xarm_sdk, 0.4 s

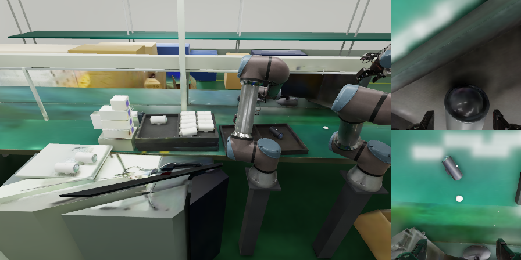R 373 -331 381, 50 -3 -87, -1 100 -5, 88. L 438 336 -12, -55 31 -77, -48 -88 0, 75. Camera -861 599 796, 85 4 -53, 5 -100 0
right.set_servo_cartesian([373.1, -331.3, 380.8, -177.0, 29.9, -177.9])
right.set_gripper_position(850)
left.set_servo_cartesian([438.5, 335.9, -12.2, -179.8, 39.4, -28.8])
left.set_gripper_position(728)

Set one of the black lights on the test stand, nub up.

left.set_servo_cartesian([438.3, 335.9, -14.6, -179.8, 39.4, -28.8])
left.set_gripper_position(171)
